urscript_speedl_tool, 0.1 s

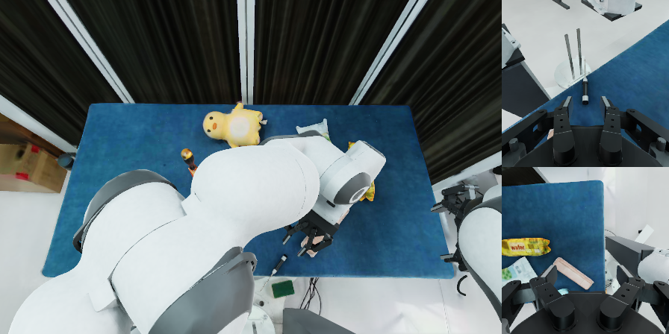R 386 532 83, 0 100 -2, -7 -2 -100, 85. L 133 762 87, -45 71 -55, -77 0 63, 40. Camera 833, 1 92 39, 100 -2 0

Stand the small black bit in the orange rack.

speedl(in_tool([0.000, 0.000, 0.000, 0.00, 0.00, 0.00]), a=5) # right
rq_move(0) # right
speedl(in_tool([-0.008, -0.004, 0.118, -0.02, 0.00, 0.02]), a=5) # left
rq_move(135) # left
